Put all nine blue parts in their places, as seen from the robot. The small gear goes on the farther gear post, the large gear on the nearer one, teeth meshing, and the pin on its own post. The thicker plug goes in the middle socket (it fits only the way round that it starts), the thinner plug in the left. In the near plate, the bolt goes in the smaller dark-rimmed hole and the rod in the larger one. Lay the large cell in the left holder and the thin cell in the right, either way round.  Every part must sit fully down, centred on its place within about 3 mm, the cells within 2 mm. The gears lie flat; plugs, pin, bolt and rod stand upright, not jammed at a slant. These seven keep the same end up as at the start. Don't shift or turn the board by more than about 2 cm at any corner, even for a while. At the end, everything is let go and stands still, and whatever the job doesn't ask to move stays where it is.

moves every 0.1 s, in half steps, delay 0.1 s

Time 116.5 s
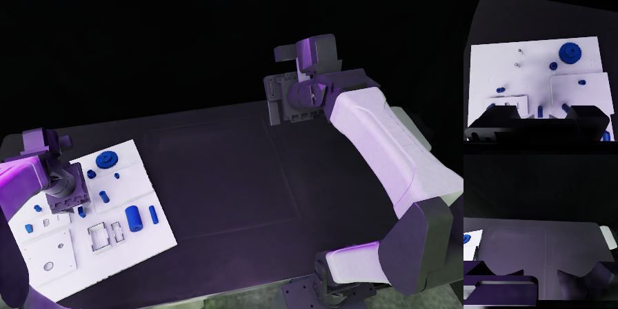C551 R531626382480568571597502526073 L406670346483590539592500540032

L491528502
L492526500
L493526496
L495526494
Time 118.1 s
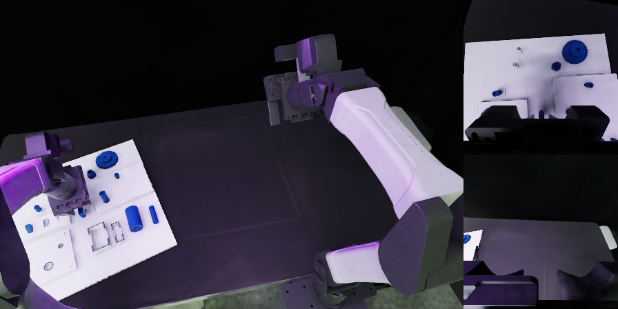C551 R531626382480568571597502526073 L405674346483591538591500541020

L500498500500500500481
L500498500500500500492
L500498500500500500492
L500498500500500500492
L499484504502500501492
L497468510504500501492
L499458504
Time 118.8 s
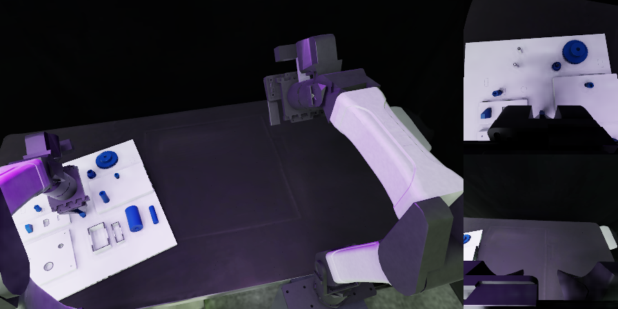C551 R531626382480568571597502526073 L405674346483591538591500541009

L500446500500500500492
L492438498
L487434496
L468450488502498501492
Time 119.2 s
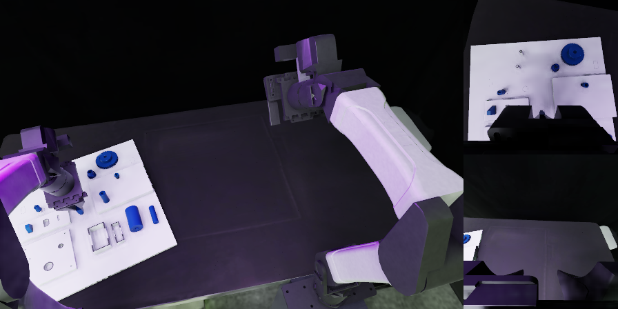C551 R531626382480568571597502526073 L404668346483591538591500541009

L456464480500496500492
L439476473
L433480474498496499492
L452480486
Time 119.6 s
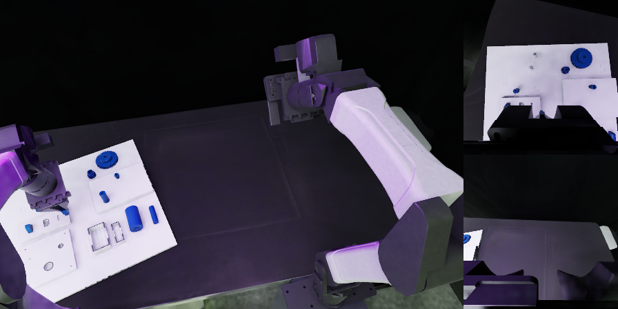C551 R531626382480568571597502526073 L395665342482591536589499545009

L459490492
L463500491500502500492
L465506492
L461506492
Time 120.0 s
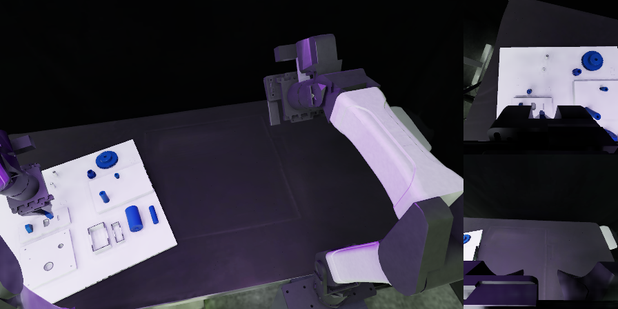C551 R531626382480568571597502526073 L388665339482591536588499547009

L471502500
L481504507
L488506513
L490510514
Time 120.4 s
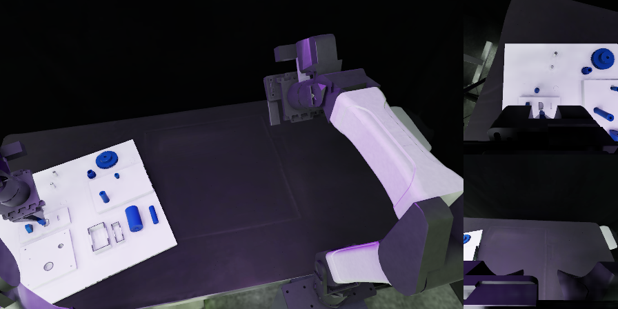C551 R531626382480568571597502526073 L385667337482592535589499546009

L490514512
L494516507
L495520503
L496520501
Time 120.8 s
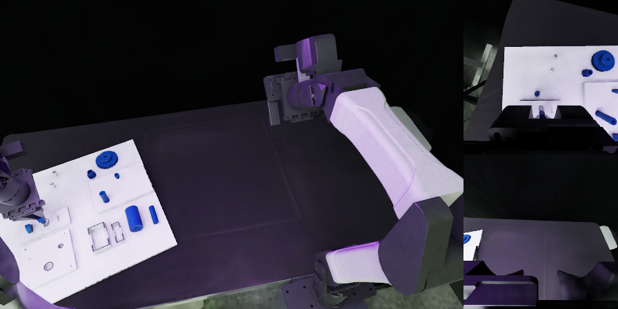C551 R531626382480568571597502526073 L384668338482591537589499546009

L495516503
L497512503
L499508504
L499506502
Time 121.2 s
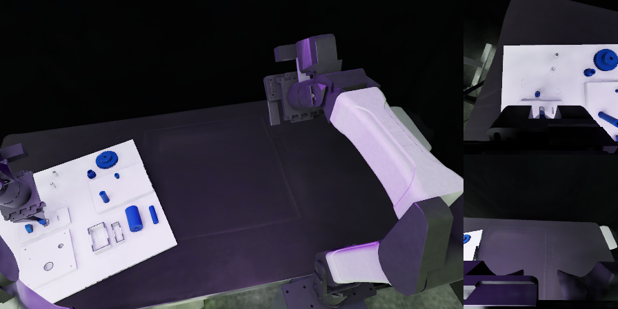C551 R531626382480568571597502526073 L384669338482591537589499546009

L499506502
L499506502
L499506502
L500506500
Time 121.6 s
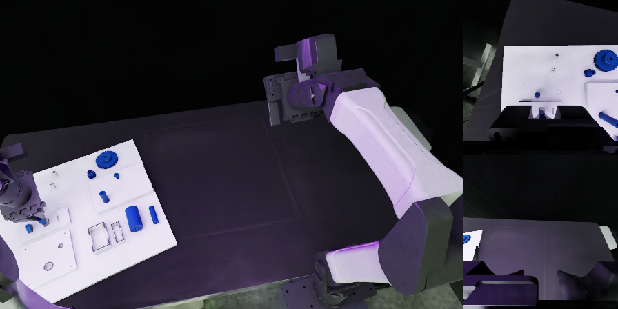C551 R531626382480568571597502526073 L384670339482591537589499546009

hold
hold
hold
hold
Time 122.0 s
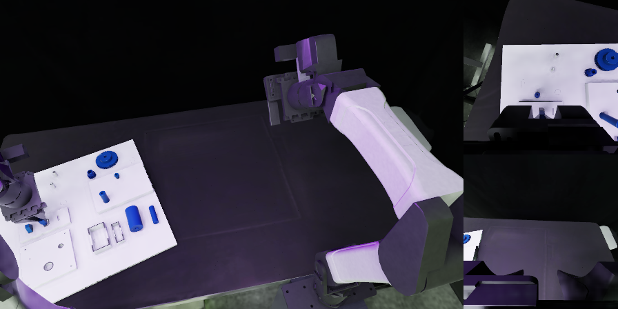C551 R531626382480568571597502526073 L384670339482591537589499545009

L500504500498500499492
L499508502
L499510502496500499492
L498508501
L496504505
L496506507498500499492
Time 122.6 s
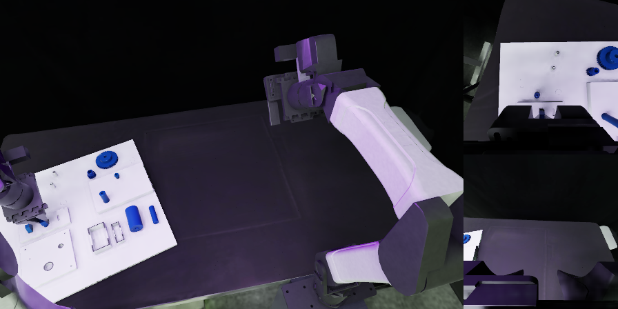C551 R531626382480568571597502526073 L384672338483592536589499545009

L496506507
L496504507
L496504505
L497504503
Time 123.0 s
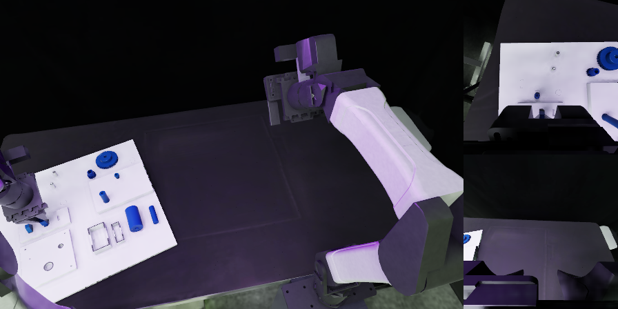C551 R531626382480568571597502526073 L384672339483592536589499545009

L497504503
L497504503
L497504503
hold
L500492500
L500490500
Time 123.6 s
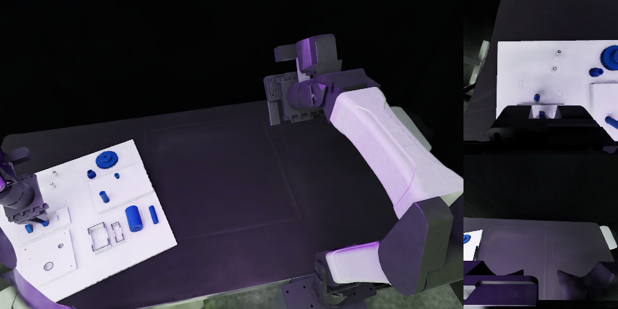C551 R531626382480568571597502526073 L384674339484592534589499545009

L500490500
L500490500
L498490499
L500496500
L501502498
L501502498503500503515
L501502498503500503515
L501502498503500503515
hold
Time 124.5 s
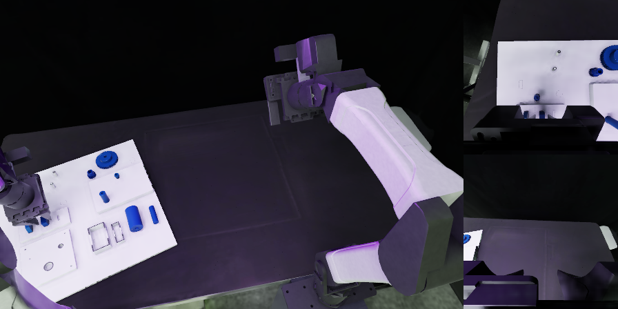C551 R531626382480568571597502526073 L384674339484593534589499545024

hold
hold
hold
L493480508503500503500
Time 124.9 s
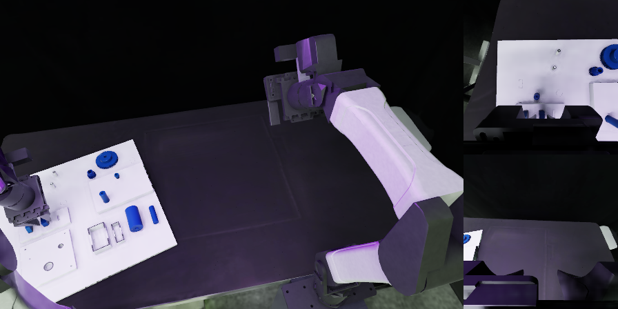C551 R531626382480568571597502526073 L384674339484592535589499545024

L490460514505500504500
L495446509
L500436500500500500500
L514430502
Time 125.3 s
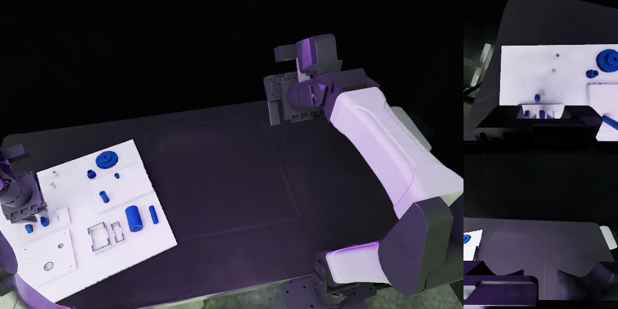C551 R531626382480568571597502526073 L383669340482591538589499545024

L527432506495500496500
L552456522493504494500
L573480535493508494500
L560496524493506494500
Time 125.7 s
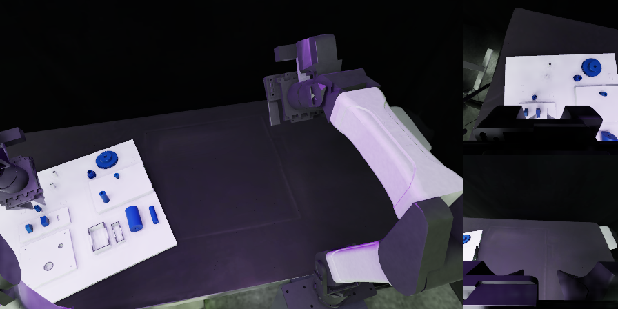C551 R531626382480568571597502526073 L388660345482590539591499542024

L557502526495504496500
L555500531497502497500
L542498527
L553498539497502497500
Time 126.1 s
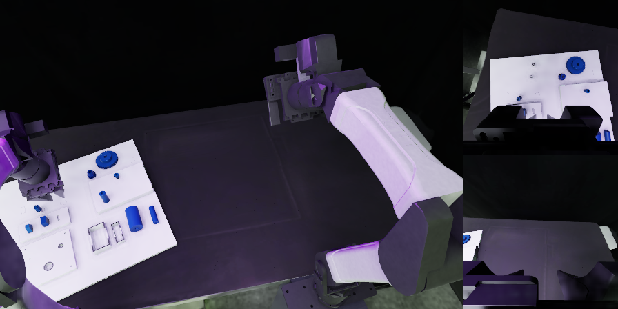C551 R531626382480568571597502526073 L398660349485591540593499537024

L555498546497502497500
L545502537
L556508538494502498500
L557512538494502498500
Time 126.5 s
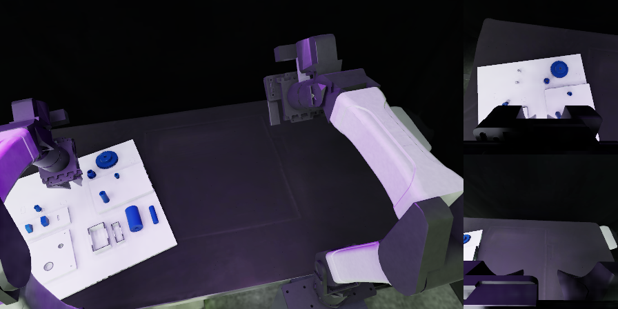C551 R531626382480568571597502526073 L406658356487590542594498533024

L548512535494500498500
L547518537494500498500
L540522533494498498500
L538524532494498500500
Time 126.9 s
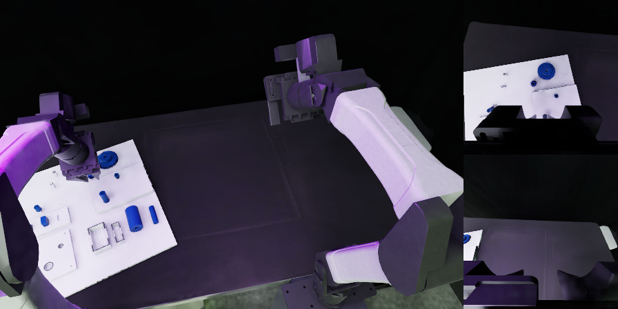C551 R531626382480568571597502526073 L414659361488590542595499530024

L533522531
L527520529
L519518527
L513518525
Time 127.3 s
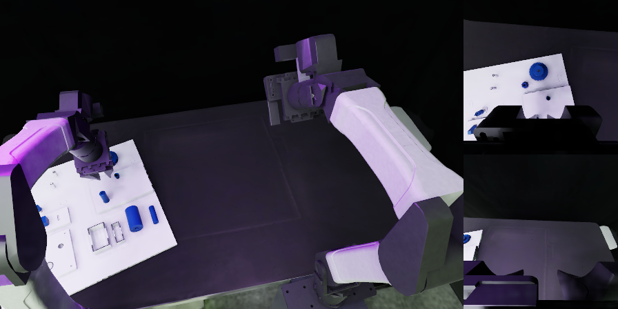C551 R531626382480568571597502526073 L420662364488591541596499529024

L511518524
L511518524
L512518522
L514518523
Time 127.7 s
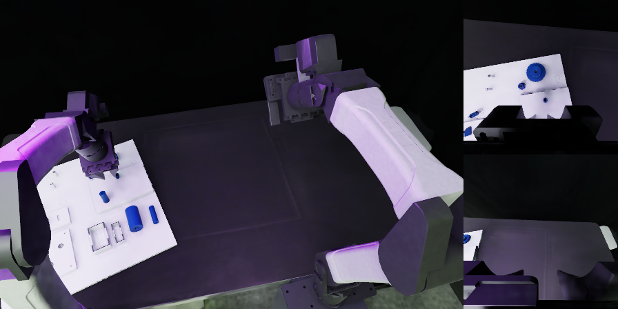C551 R531626382480568571597502526073 L421663366488591541595499530024

L512516522
L507512519
L504510516
L500508513
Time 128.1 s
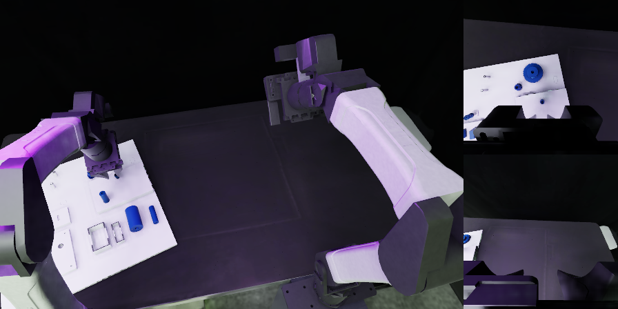C551 R531626382480568571597502526073 L423664367488591541595499530024

L500508513
L500508513
L501508511
L503506505
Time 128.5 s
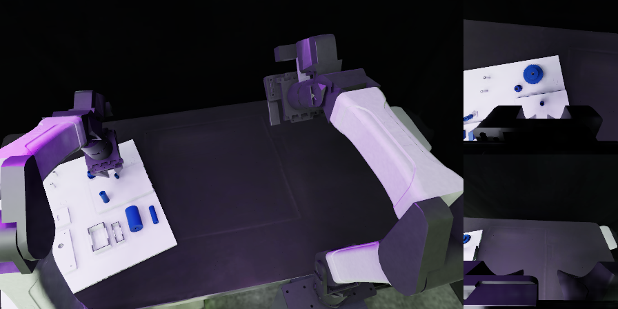C551 R531626382480568571597502526073 L423665368487591540595500531024

L502504501
hold
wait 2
L495510509501500498509
L491516516501500498509
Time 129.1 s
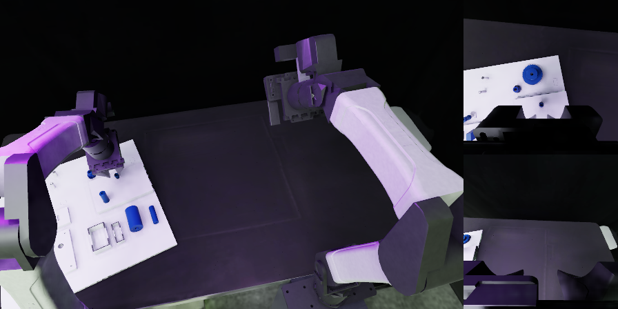C551 R531626382480568571597502526073 L423666368487591540595500531028

L490518518
L495520517
L493516515
L492516514
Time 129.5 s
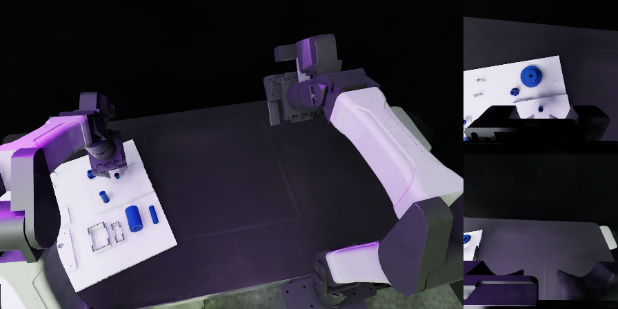C551 R531626382480568571597502526073 L423669371487591539595500531033

L492514512
L492514512
L493514510
L494512507
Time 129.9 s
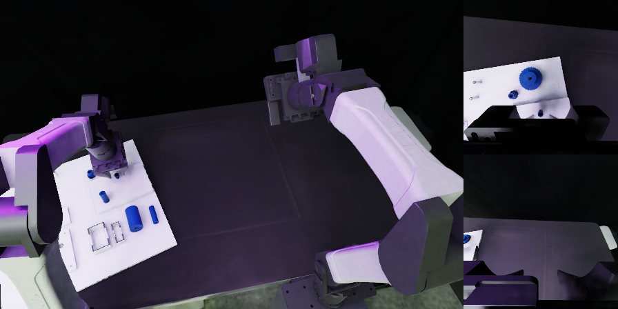C551 R531626382480568571597502526073 L422671372487591540595500532033

L494510505
L495508503
L496508501
L496508499
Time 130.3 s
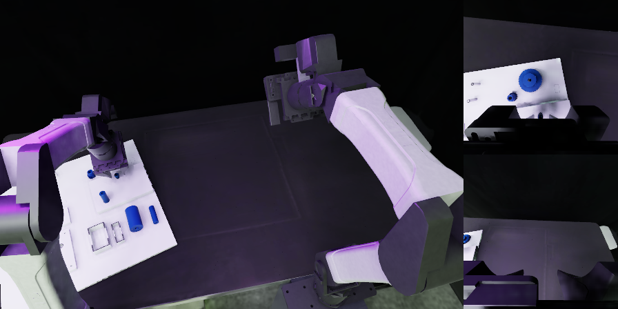C551 R531626382480568571597502526073 L422672373487590541595499532033

L496508499
L497508497
L497508497
L497506497
L499504496
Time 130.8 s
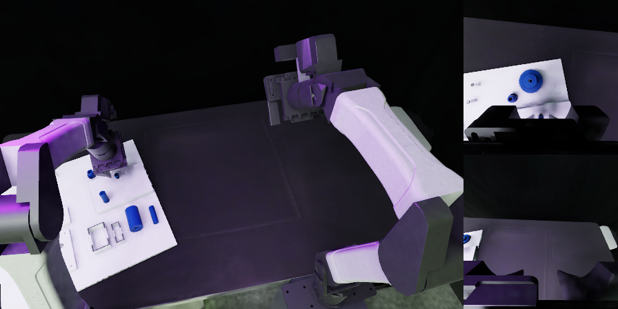C551 R531626382480568571597502526073 L421672373487590541595499532033

L501506496
L504506495
L504506495
L502504494
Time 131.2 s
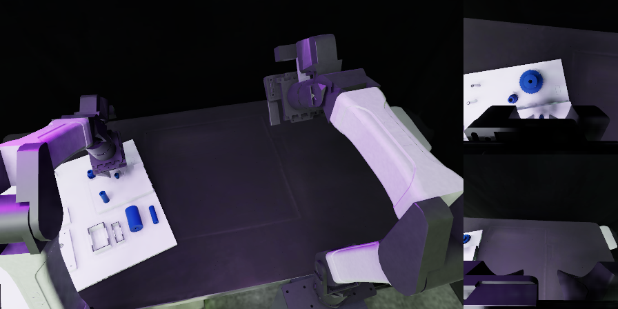C551 R531626382480568571597502526073 L421672373487590541595499531033

L502504494
L501502496
hold
hold
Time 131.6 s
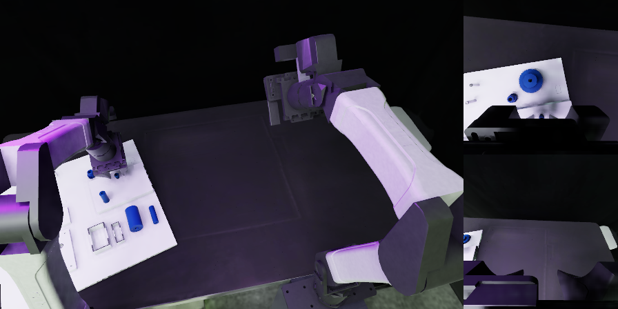C551 R531626382480568571597502526073 L421673373488591541595499531033

hold
L500500500500500500467
L500498500500500500467
L500498500500500500481
L500500500500500500492
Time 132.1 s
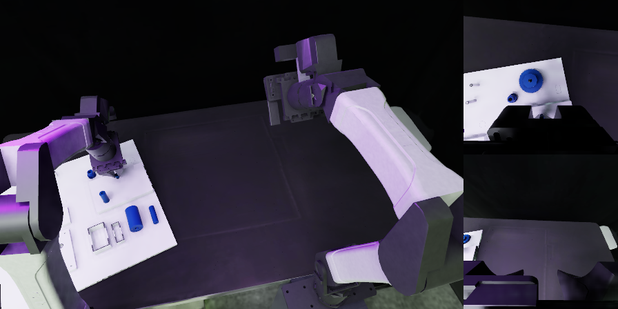C551 R531626382480568571597502526073 L421673373488591541595499531009

L500498500500500500492
L500500500500500500492
L499482504502500501492
L499466510504500501492
L501454504
L500444500500500500492
L499432498
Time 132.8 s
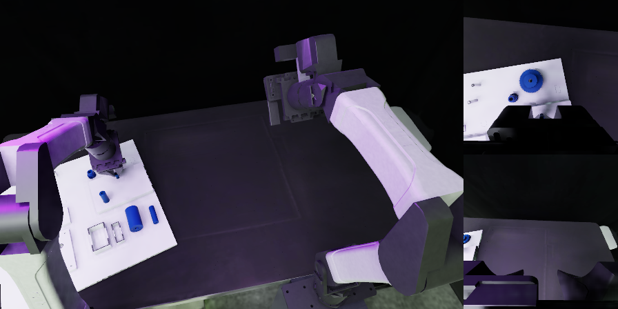C551 R531626382480568571597502526073 L421671373488591540595499531009

L499420498
L495412488
L490404478
L481408459506496502492
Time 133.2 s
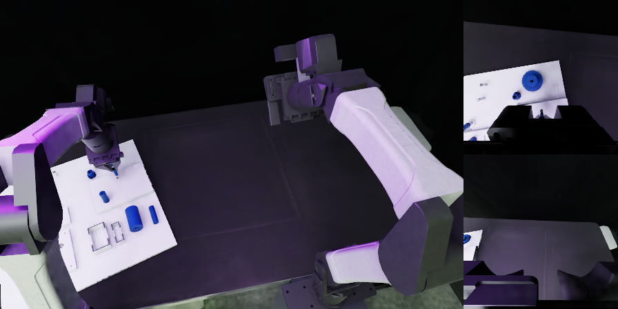C551 R531626382480568571597502526073 L421664372488592538595500531009

L472416446506492502492
L467438429506490502492
L465466416502488501492
L465486408498488499492
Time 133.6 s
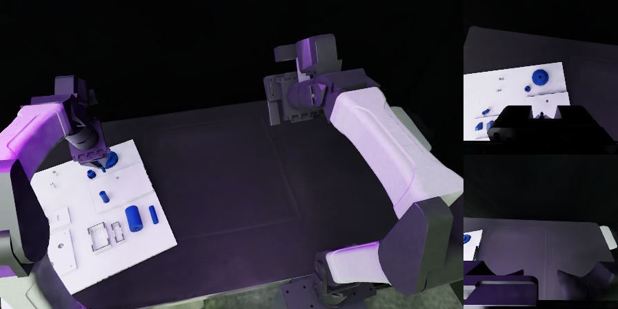C551 R531626382480568571597502526073 L416655364485590540593499536009

L464490412498490499492
L463486416502490501492
L463482416504492501492
L476480443506494502492
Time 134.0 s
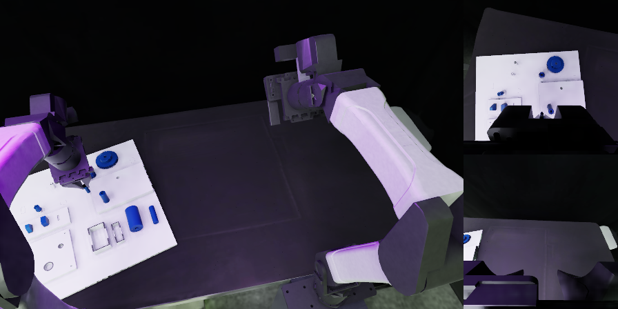C551 R531626382480568571597502526073 L410656349483592536590499543009

L477482445505496504492
L474486440505496504492
L479488446504496501492
L470486441506492502492
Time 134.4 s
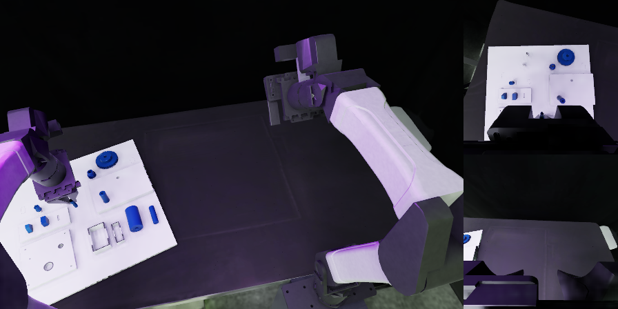C551 R531626382480568571597502526073 L406656339482592535588500547009

L468488438505492504492
L474494440506494502492
L476510443505494504492
L480522454505498504492
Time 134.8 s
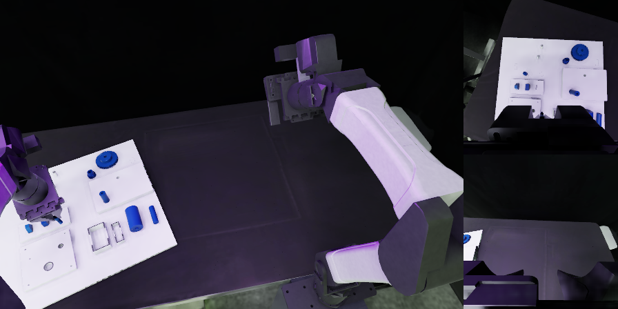C551 R531626382480568571597502526073 L401656330479591535585500552009

L483532459
L484530476505500504492
L487522496509502505492
L487514509513502506492
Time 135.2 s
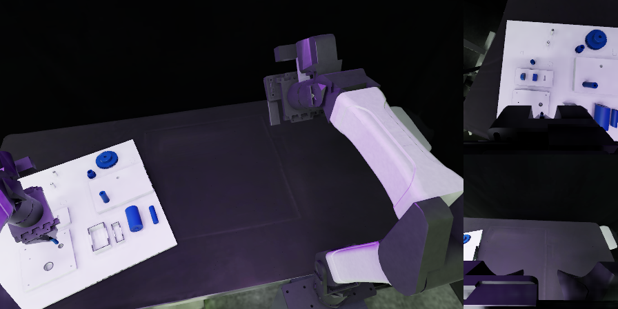C551 R531626382480568571597502526073 L400664322480593531585500553009

L488510511513502506492
L488508511511502505492
L490500512510502507492
L490500512508502507492
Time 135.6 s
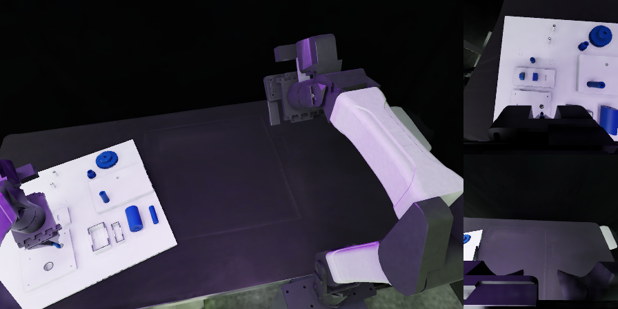C551 R531626382480568571597502526073 L399667322480592533585499553009

L491502510509500505492
L493506508507500504492
L494506507505500504492
L494506507505500504492
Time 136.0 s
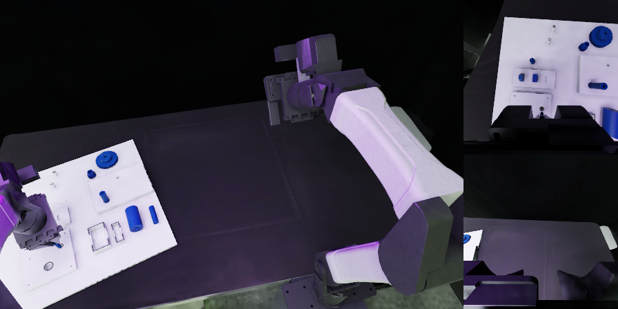C551 R531626382480568571597502526073 L399669322480592534585499553009

L494502507505500504492
L494500507
L494498505
L494496505
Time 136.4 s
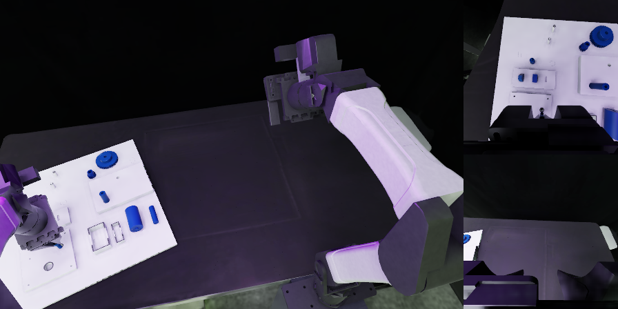C551 R531626382480568571597502526073 L399669323479591535585499553009

L496498505
L496498505
L497498503
hold
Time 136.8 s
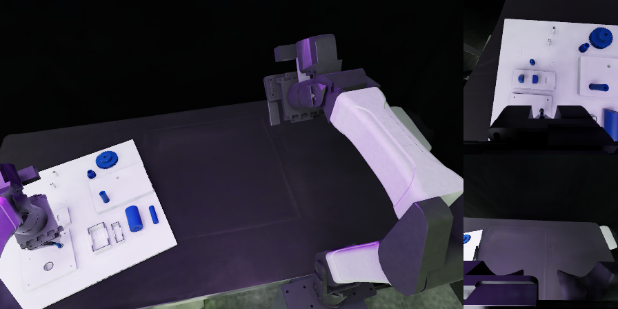C551 R531626382480568571597502526073 L398669323479591536585499553009

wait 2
L498502499498500499492
L498506501496500499492
L499508502
L499510502495500496492
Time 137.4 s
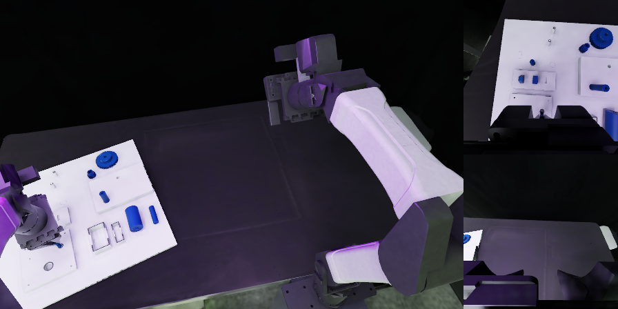C551 R531626382480568571597502526073 L398670323479591535585499553009

L496508505
L495506509494502498492
L495506509
L496506507
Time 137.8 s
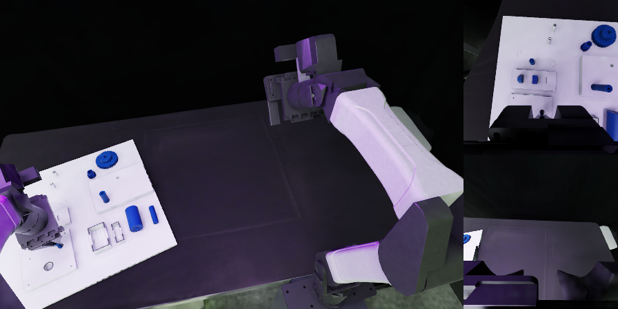C551 R531626382480568571597502526073 L398671324480592534585499552009

hold
hold
L498496499
L498496499
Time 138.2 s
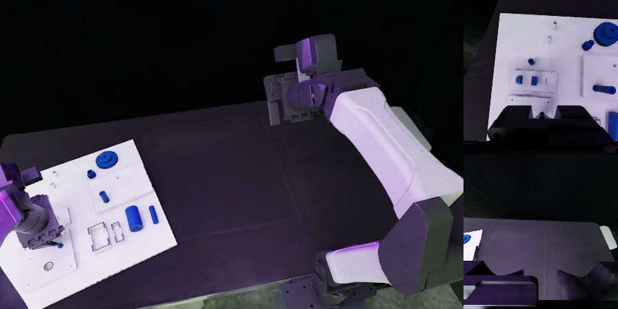C551 R531626382480568571597502526073 L398672324481592533585499552009

L500496500
hold
hold
hold
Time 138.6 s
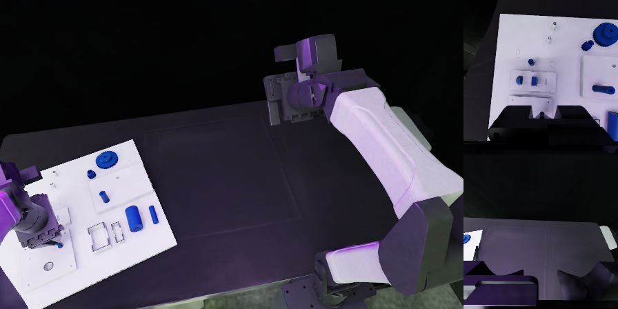C551 R531626382480568571597502526073 L398671324481592533586499552009

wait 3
L500502500
L500506500
L500508500
L501510498503500503492
L501510498503500503518
L501510498503500503518
L501508498504500501517
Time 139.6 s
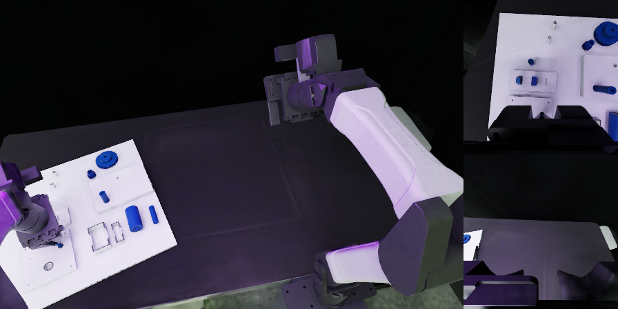C551 R531626382480568571597502526073 L398672324480592533586500552029

L500506500
L502506499
L502506499
L502504499
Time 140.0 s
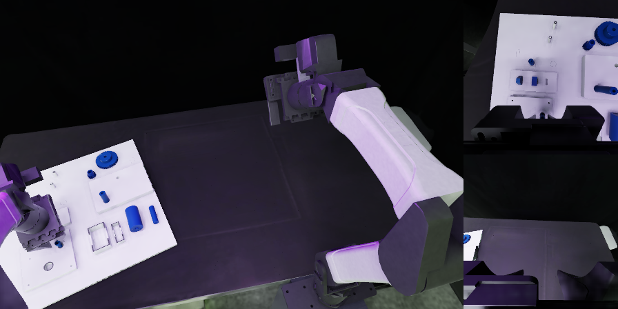C551 R531626382480568571597502526073 L398673324480592533585500552026

L498480508506500502500
L493458517509500505500
L495444509505500504500
L500436500500500500500
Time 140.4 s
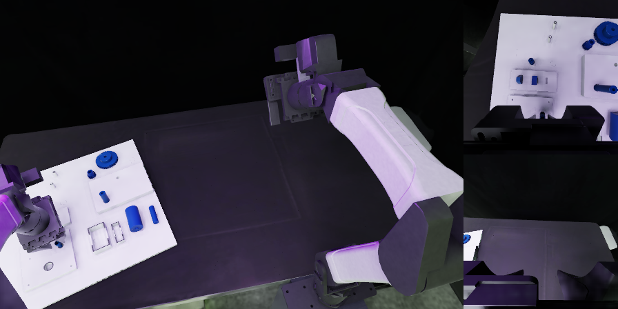C551 R531626382480568571597502526073 L398670324479591535585500552026

L512432508
L527434514495502496500
L547456531495508496500
L556480542495510496500
